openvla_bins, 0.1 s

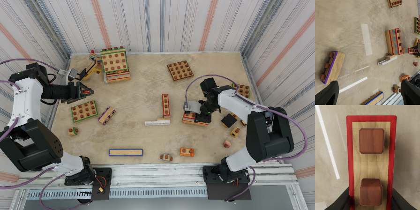R 196 66 876, -25 46 86, 20 -84 50, 31. L -302 -46 751, 66 3 75, 74 -20 -64, 69. Camera 845, -1 -49 -87

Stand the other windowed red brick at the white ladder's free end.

125 120 123 127 133 133 0 128 128 128 128 128 128 196
